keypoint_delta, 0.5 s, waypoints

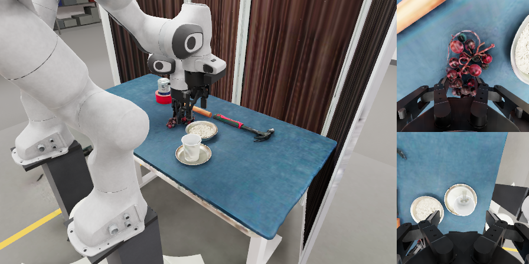R -5 434 775, 0 100 -1, -52 0 -85, 85. L -99 616 1042, -11 99 -4, 36 0 -93, 47. Camera 640, 0 55 83, 100 0 0

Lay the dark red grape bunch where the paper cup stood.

R500500500502500504498500496 L501501500506500486495500514
